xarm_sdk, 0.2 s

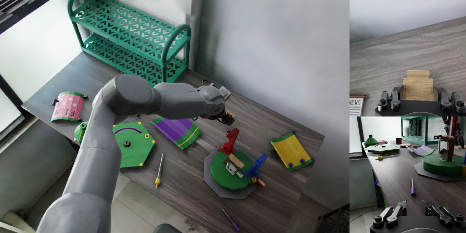R 308 -95 22, 36 88 -31, 92 -38 0, 30. L 694 203 53, 48 -14 -86, -28 -96 0, 57. Camera 62 53 1073, 43 28 -86, 54 -84 0
right.set_servo_cartesian([308.0, -95.1, 22.4, -180.0, -72.0, 67.4])
right.set_gripper_position(281)
left.set_servo_cartesian([693.7, 202.8, 52.6, -179.8, -30.3, -16.7])
left.set_gripper_position(543)

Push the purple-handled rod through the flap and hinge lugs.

right.set_servo_cartesian([318.8, -71.7, 17.4, -178.7, -72.4, 66.0])
right.set_gripper_position(290)
left.set_gripper_position(155)
